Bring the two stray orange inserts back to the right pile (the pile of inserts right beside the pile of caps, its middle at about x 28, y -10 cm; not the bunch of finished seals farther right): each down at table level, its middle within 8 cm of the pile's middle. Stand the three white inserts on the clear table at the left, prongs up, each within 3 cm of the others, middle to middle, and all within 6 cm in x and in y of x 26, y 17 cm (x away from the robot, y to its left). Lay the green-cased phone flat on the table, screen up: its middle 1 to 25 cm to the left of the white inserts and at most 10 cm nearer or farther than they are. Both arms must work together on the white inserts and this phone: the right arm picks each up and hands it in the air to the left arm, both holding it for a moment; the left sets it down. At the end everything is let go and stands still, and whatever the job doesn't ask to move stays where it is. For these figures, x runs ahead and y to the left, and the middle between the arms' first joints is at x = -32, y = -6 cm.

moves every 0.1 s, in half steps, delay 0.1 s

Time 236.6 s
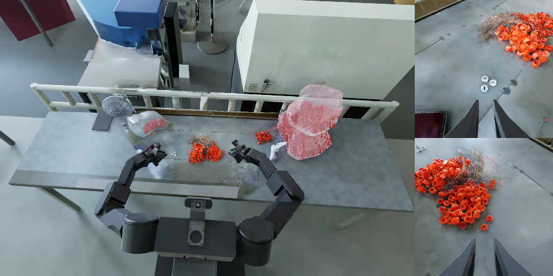C556 R536813433438562549562500578021e601758347 L438814429563555555566500425016e380775333

hold
hold
hold
hold
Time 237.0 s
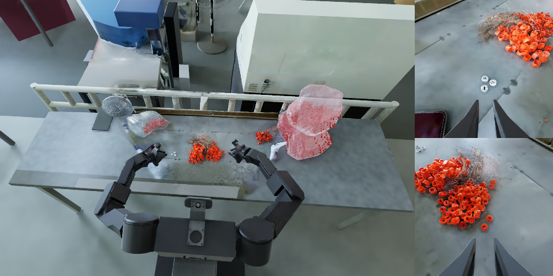C556 R536813433438562549562500578021e601758347 L438814429563555555566500425016e380775333

hold
hold
hold
hold
